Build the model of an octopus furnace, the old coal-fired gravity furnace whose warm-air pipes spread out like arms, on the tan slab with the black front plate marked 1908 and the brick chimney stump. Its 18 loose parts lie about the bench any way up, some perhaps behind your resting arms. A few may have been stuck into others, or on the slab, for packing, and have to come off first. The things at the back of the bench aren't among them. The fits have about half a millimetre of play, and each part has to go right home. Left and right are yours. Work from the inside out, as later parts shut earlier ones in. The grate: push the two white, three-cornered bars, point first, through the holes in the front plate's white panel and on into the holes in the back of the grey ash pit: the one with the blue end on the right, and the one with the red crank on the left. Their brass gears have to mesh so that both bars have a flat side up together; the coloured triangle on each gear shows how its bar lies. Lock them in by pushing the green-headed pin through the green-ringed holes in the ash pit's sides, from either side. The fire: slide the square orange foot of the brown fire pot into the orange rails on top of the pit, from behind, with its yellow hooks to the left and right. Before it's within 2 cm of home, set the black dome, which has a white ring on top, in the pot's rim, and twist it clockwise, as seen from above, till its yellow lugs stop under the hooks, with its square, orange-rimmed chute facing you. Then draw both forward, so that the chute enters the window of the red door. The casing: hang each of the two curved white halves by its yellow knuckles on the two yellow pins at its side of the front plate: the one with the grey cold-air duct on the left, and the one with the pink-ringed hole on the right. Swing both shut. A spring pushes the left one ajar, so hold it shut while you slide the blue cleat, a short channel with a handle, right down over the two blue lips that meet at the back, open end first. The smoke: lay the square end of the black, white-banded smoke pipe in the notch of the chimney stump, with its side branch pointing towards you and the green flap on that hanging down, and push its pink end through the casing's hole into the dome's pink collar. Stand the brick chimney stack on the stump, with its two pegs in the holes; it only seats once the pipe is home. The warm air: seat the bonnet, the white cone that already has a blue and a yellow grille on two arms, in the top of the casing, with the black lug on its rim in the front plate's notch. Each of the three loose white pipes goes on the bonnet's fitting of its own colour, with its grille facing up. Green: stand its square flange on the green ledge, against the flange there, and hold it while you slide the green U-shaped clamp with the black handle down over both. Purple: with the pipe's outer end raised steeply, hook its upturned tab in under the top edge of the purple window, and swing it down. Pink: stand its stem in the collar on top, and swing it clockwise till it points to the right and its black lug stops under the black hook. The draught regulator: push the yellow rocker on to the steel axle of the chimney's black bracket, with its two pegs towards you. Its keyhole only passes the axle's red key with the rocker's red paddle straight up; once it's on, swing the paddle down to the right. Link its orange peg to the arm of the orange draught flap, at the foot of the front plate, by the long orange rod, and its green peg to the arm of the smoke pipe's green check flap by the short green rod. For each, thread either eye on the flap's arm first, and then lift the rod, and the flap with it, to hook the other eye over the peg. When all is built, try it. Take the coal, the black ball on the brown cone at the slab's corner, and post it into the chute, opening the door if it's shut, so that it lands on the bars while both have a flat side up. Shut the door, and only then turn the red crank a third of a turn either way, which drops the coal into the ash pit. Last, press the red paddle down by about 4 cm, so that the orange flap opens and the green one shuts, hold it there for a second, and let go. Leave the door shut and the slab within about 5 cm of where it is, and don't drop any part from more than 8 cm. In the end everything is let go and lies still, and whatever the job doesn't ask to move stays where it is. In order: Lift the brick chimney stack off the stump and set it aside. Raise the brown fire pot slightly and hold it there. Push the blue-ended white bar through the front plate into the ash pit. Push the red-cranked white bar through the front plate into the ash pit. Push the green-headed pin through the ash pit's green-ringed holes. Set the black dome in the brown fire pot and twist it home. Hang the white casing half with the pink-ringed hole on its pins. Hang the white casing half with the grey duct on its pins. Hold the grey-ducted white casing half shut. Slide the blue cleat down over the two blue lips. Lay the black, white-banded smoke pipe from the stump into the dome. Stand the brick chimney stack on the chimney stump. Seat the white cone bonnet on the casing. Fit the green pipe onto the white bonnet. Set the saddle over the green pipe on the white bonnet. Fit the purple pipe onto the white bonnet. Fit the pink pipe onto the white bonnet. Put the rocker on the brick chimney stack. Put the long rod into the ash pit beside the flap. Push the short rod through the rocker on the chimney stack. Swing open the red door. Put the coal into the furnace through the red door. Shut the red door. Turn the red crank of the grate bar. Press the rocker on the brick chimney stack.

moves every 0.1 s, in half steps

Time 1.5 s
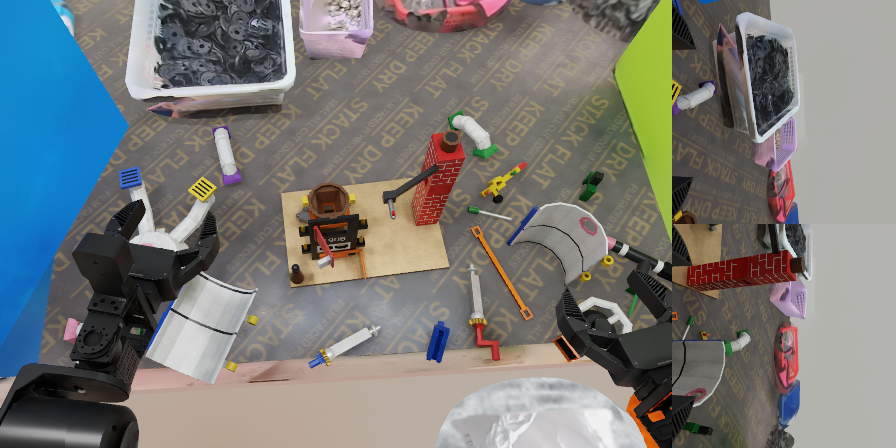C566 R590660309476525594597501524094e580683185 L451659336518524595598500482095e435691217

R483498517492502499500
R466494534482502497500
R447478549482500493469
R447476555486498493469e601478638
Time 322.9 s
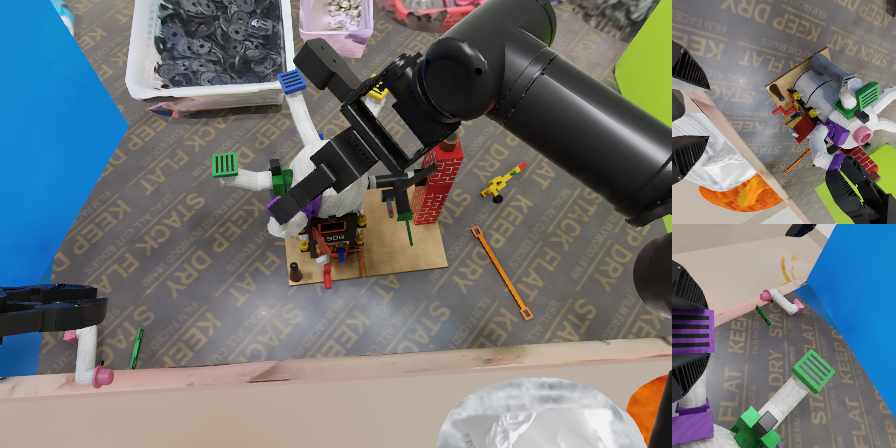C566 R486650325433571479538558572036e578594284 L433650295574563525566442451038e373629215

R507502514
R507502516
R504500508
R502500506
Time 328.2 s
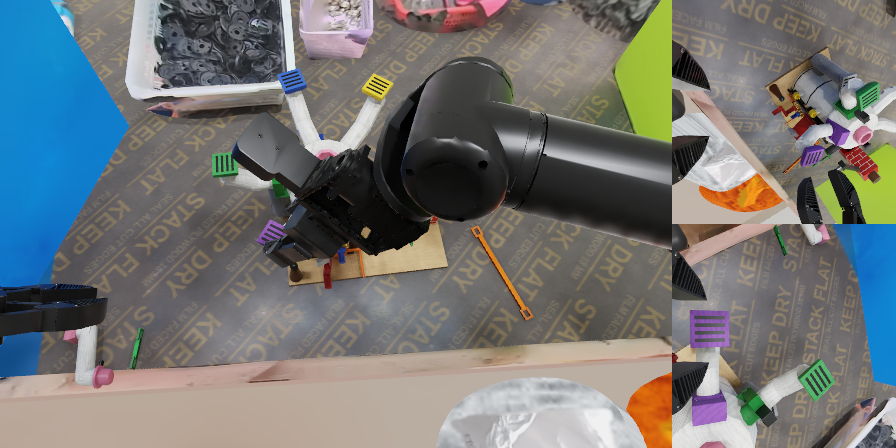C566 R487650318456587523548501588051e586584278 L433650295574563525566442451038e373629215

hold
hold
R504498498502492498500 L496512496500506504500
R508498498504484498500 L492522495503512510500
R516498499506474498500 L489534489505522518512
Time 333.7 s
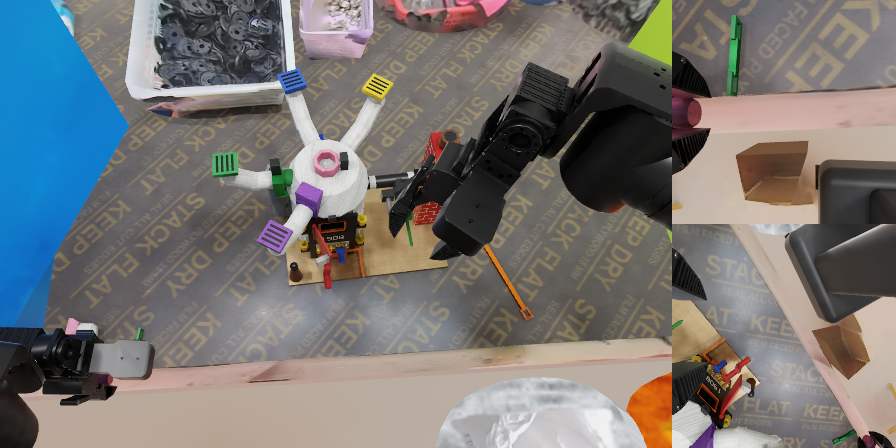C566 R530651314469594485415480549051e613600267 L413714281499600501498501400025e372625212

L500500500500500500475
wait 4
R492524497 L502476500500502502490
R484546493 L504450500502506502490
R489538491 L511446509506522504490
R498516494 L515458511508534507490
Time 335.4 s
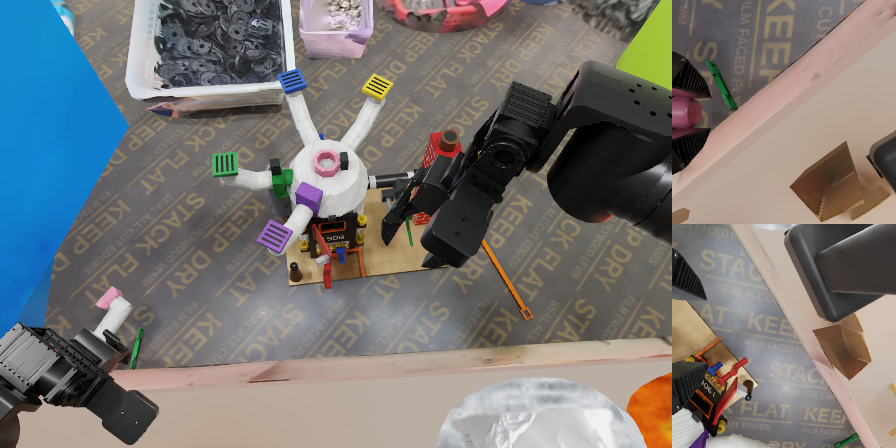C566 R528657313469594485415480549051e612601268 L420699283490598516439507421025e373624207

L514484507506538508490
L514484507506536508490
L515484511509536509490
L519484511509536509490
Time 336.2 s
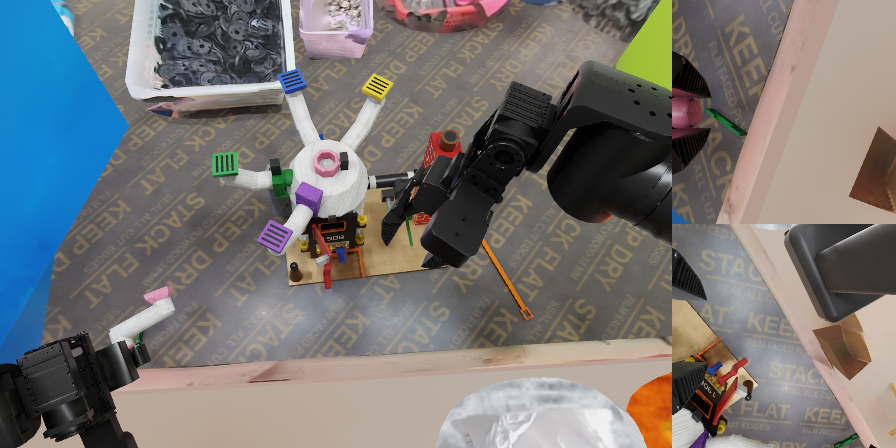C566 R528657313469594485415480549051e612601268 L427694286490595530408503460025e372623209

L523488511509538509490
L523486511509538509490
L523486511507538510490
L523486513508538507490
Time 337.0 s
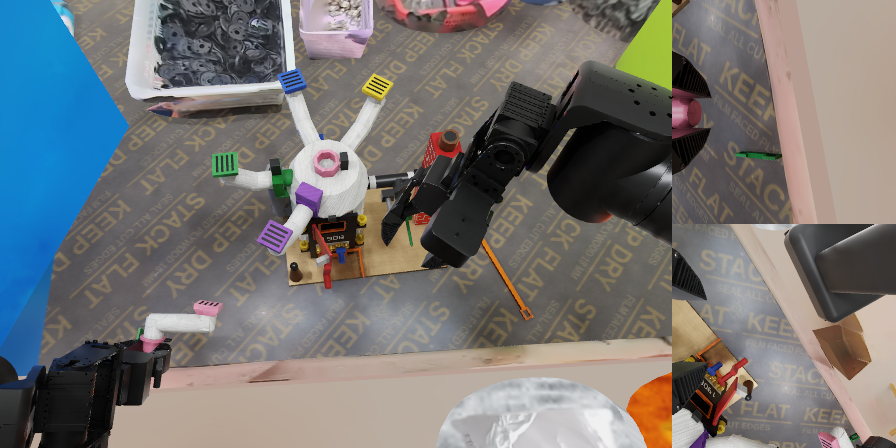C566 R528657313469594485415480549051e612601268 L437690289499590543402492516025e372620219

L541480515506534508490
L559474520506530508490
L549480519506522506490
L549480517504514504490
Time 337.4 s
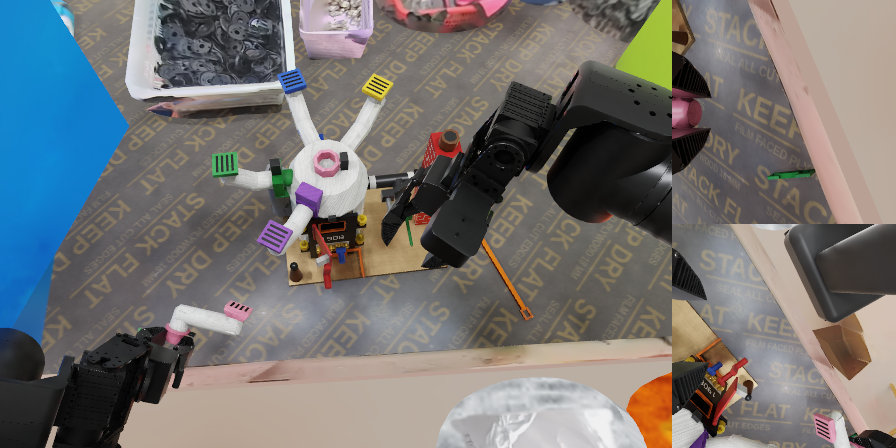C566 R528657313469594485415480549051e612601268 L446687292504589546406487533025e374616231

L559476520502510502490
L568474524502510502490
L541482517502506502490
L541482515502506502490
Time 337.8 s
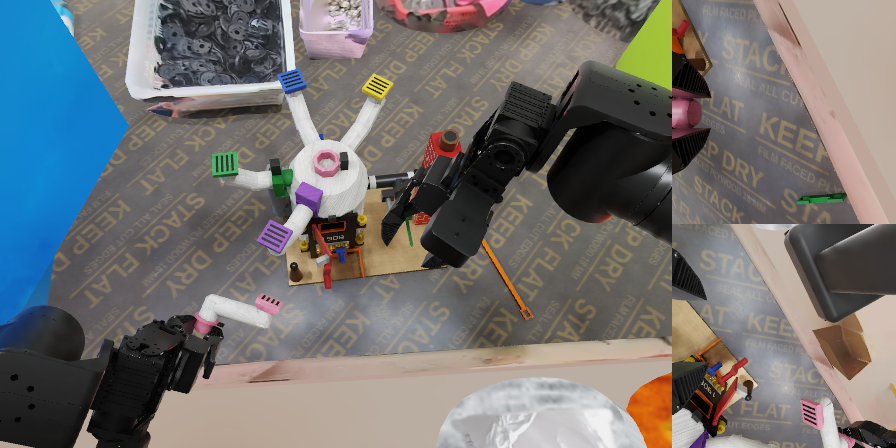C566 R528657313469594485415480549051e612601268 L456683294505589546408486538025e378611243

L555478521504508502490
L568474524504510502490
L541482515502506502490
L543482517502506502490e535466544
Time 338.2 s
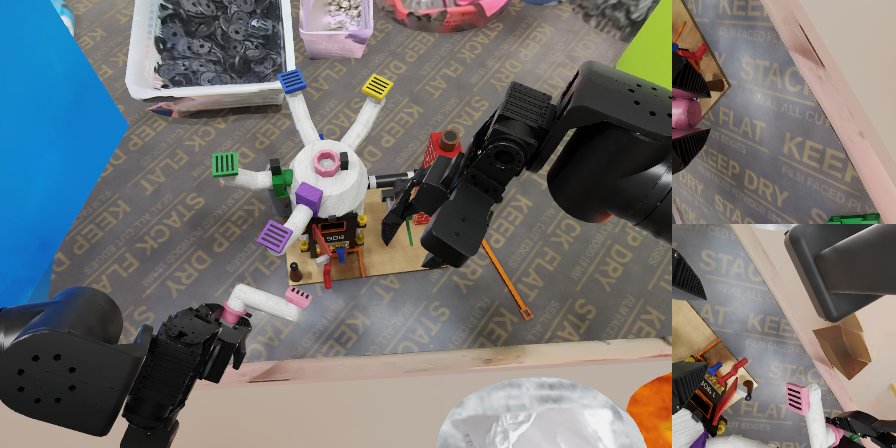C566 R528657313469594485415480549051e612601268 L468679298507588547411484543025e385605256

L557478520502506502490
L568476524504508504490
L541484517504506502490
L543486517
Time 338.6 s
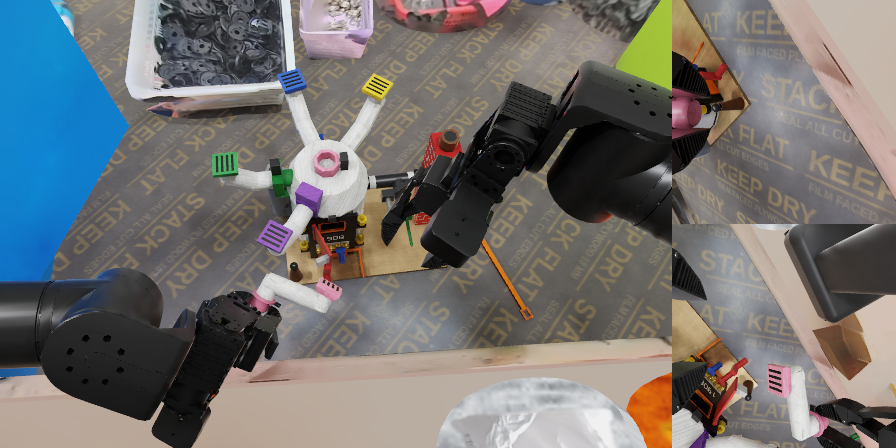C566 R528657313469594485415480549051e612601268 L478676301508588548413483546025e395600265

L559486520500504500490
L568486522
L545490517502502500490
L537496514e539480522
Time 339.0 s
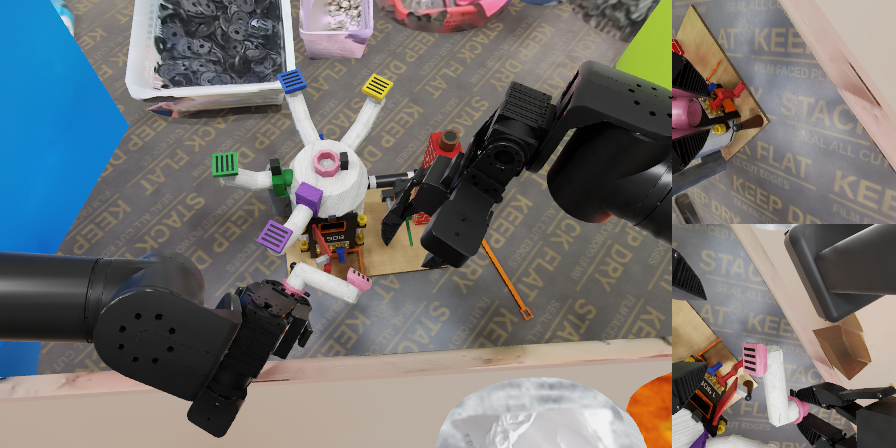C566 R528657313469594485415480549051e612601268 L489674304509588548414482548025e404596273

L537498512e539480522
L533498512
L527498510
L523498509
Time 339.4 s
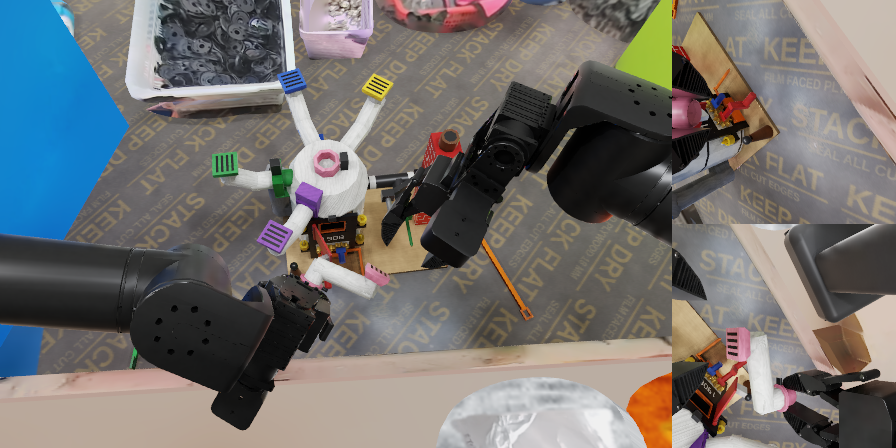C566 R528657313469594485415480549051e612601268 L495674306508587548414482548025e410594276

L518498507
L516498507
L514496505
L514496505
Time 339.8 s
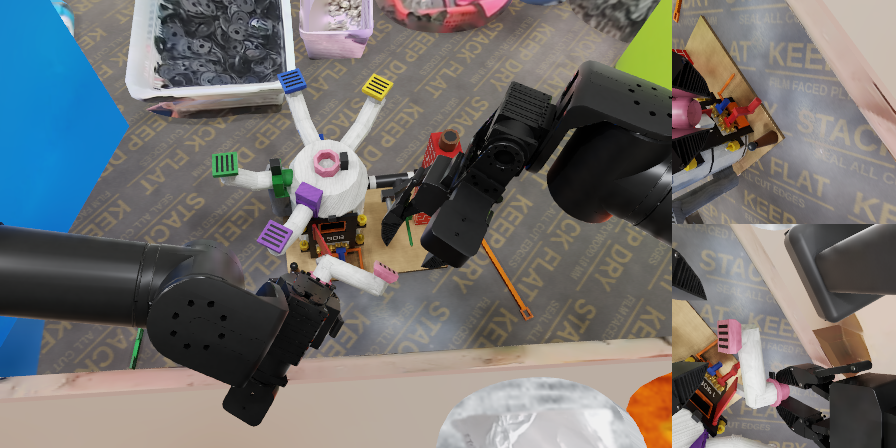C566 R528657313469594485415480549051e612601268 L497674307508587548414482548025e413594278

L512498505
L512498505
L508498503
L506498502
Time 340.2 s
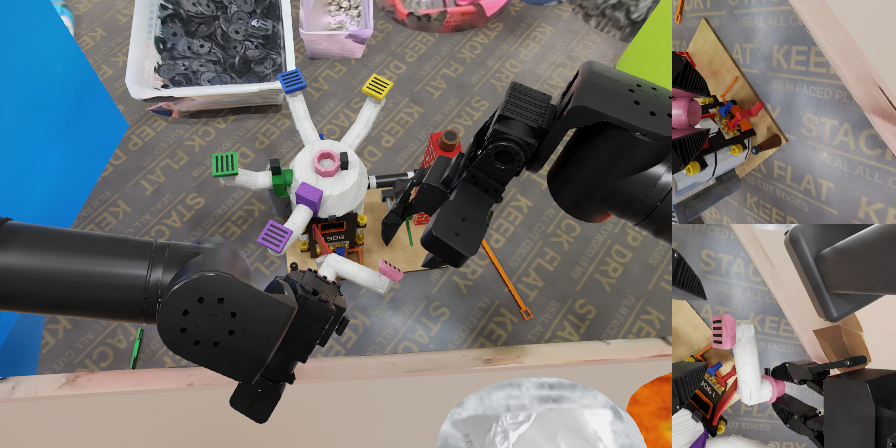C566 R528657313469594485415480549051e612601268 L499674307508587548414482548025e414594278

hold
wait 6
R496510498498500500500
R494522496498498500500
R490534497
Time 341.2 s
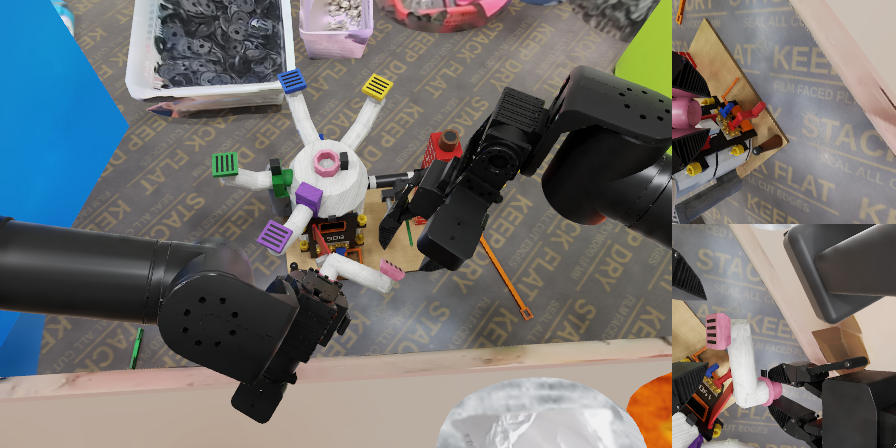C566 R527660313469594484414480548051e612602268 L499674308508587548414482548025e415594279

R490534497498498500500
R492530495
R496518498
R496514498
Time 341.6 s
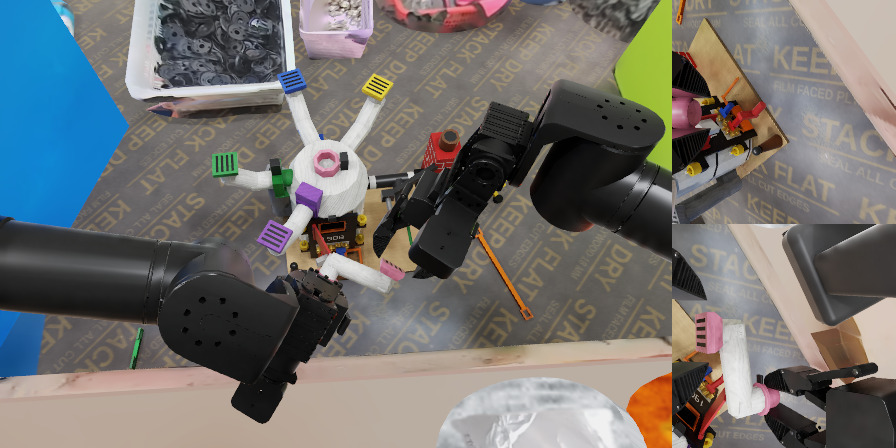C566 R526665312470594483414481547051e611604269 L499674308508587548414482548025e415594279

R494514498
R494516498
R496514498
R496512498
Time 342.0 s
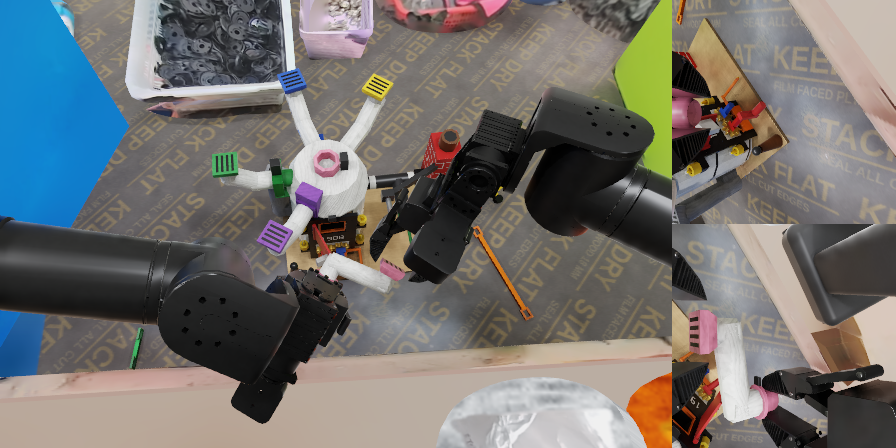C566 R525667312470594483414481547051e611605270 L499674308508587548414482548025e415594279

R496512498
R496512498e500514504
R496508498e500514502
R496502500498500502460
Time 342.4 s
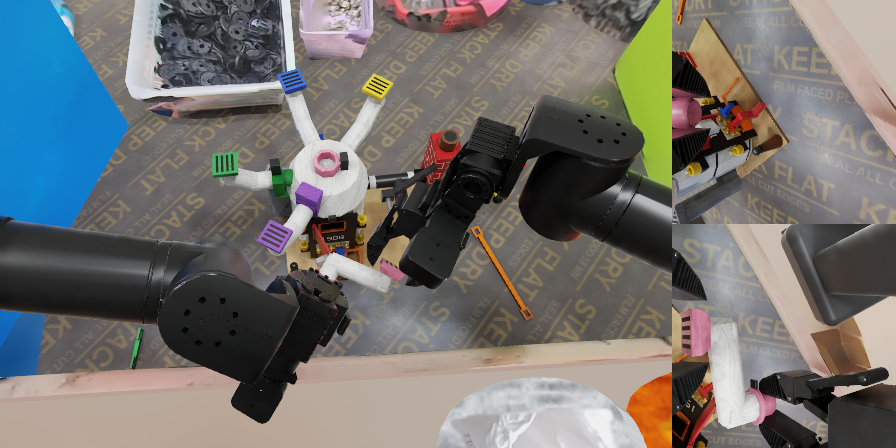C566 R524670311470594482414481547047e611607270 L499674308508587548414482548025e415594279

R500498502500500502460
R500498502500500502460
R500498502500500500465
R500498502500500500465
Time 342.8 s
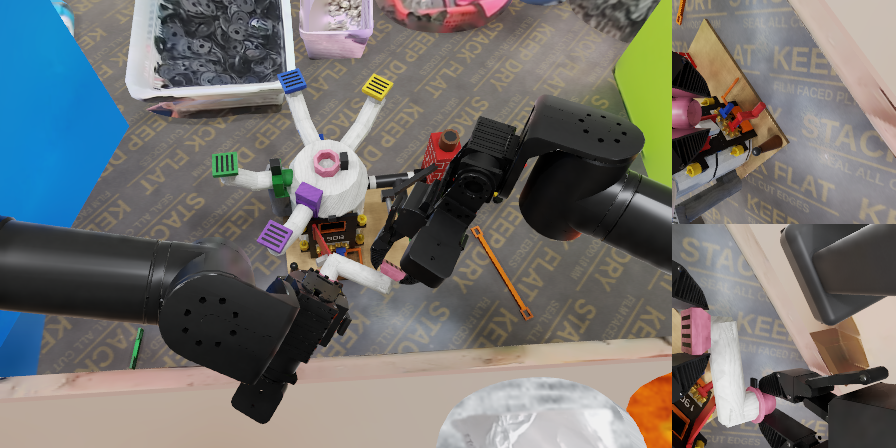C566 R524670311469593482414481547036e611607270 L500674307509587548414482548025e415594279

R500498502500500500465
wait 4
L498500500500502500514
L498500500500502500514
L498500500500500502513
L500500500500500500506
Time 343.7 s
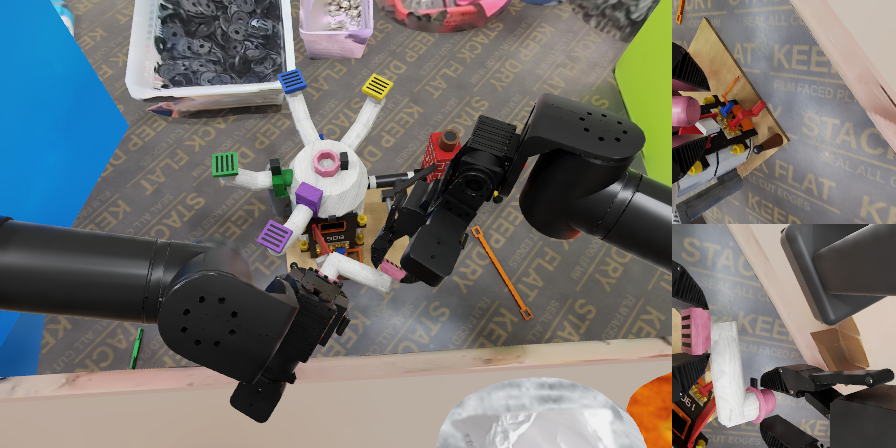C566 R524669311469594482414481547036e611607270 L499674308508587548414482548037e415593278

hold
hold
hold
hold
L499488492
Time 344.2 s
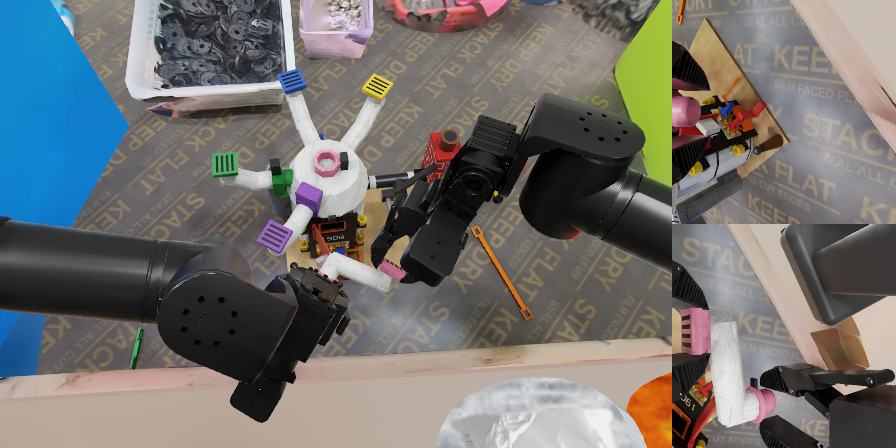C566 R524669311469593482414481547036e611607270 L499674307509587548414482548038e414593278

L499474484
L496446472
L496428464
L499450478
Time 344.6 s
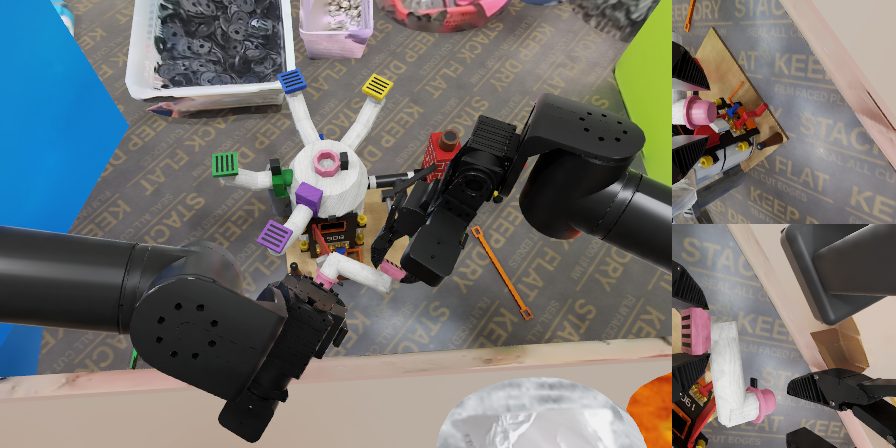C566 R524669311469593482414481547036e611607270 L498664302508588548414482548038e412589275

L502480496
hold
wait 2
R499486510506494500490 L482488505499498492500
R497474522514488499490 L465476512501496484500
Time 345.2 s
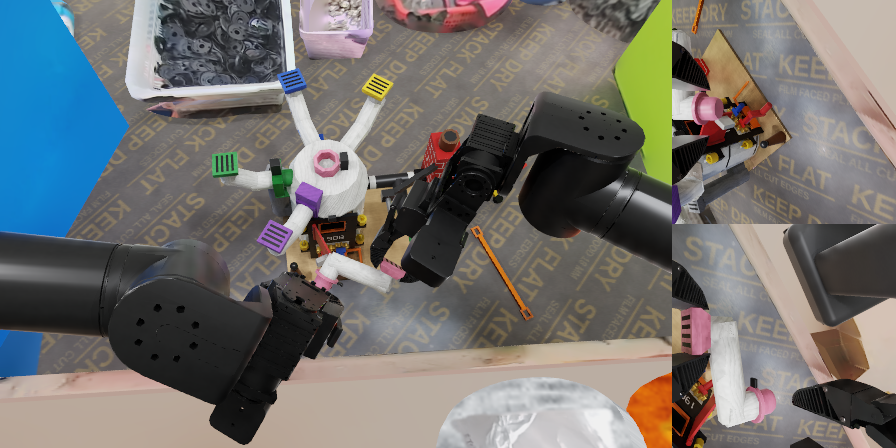C566 R524669312470594482413480545036e610607271 L497663302510587548414484548038e410588274

R494458534520486501490 L449466517503496478500
R494454536522484501490 L445464515502496476500
R496456534518484499490 L449466515503494478500
R496460534518484499490 L449466515502494476500
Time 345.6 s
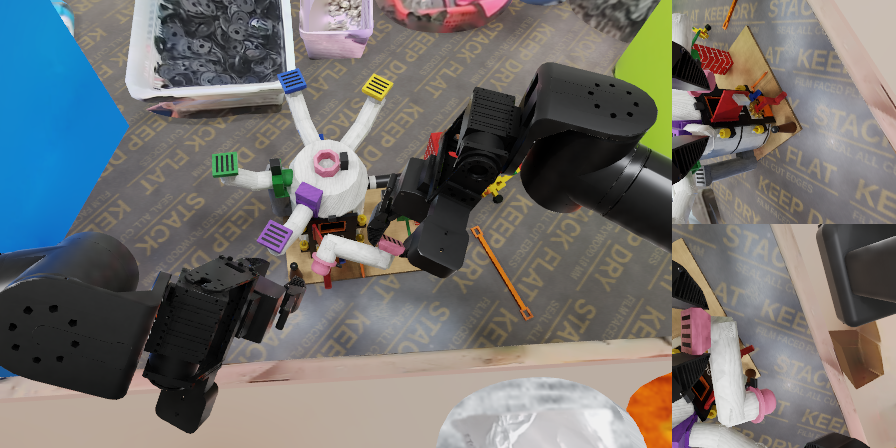C566 R523660318472596493408475530036e607604272 L486655305524584549411499545038e391594259

R494460538522484501490 L445464517502496474500
R494462534520484501490 L447466517503494478500
R494464534520484501490 L447464519503494478500
R494468536520484499490e483502511 L443462520502494476500
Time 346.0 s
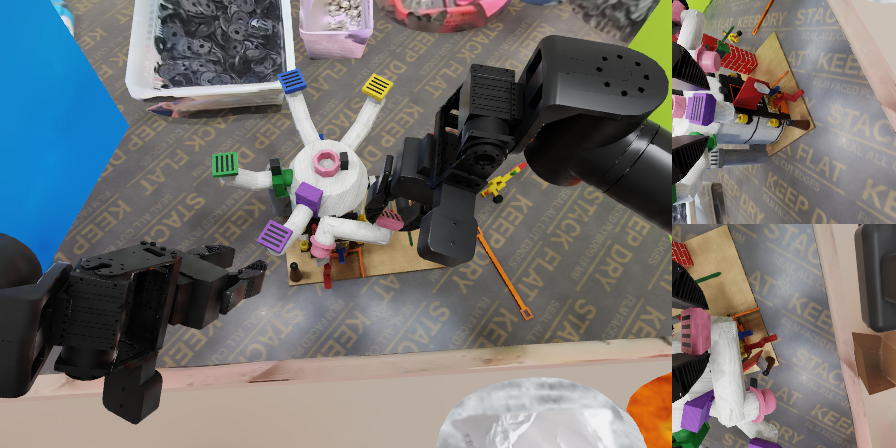C566 R522654325472596503405472515036e604602274 L475649308536578551411514542038e380602245

R494470534518486499490e485504511 L445464521503494478500
R492474533518484501490 L447464521502494476500
R494474534520482501490 L441462522502494474500
R494474532518484501490 L443466522503492478500
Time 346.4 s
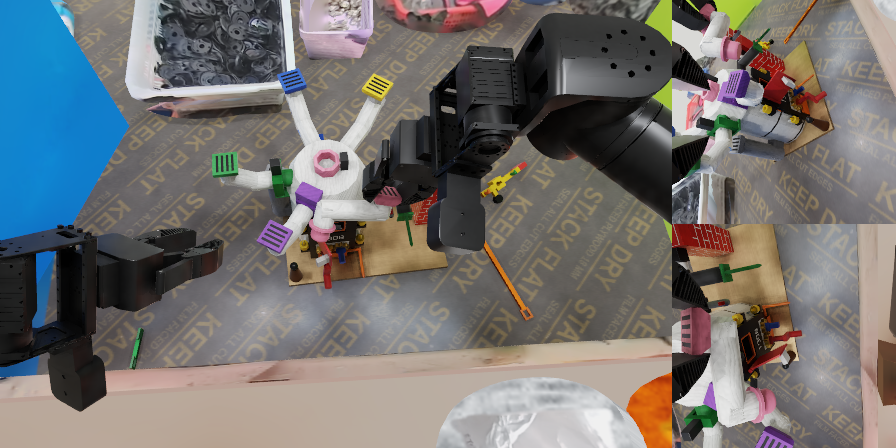C566 R521649331472595511404471500036e601602276 L466642311547571553413528540038e375608233

R494472534518486501490 L445466521503492478500
R494470536520484501490 L443462520502494476500
R494472532520484501490 L443464520503494478500
R494472532520484501490 L443464520503494478500
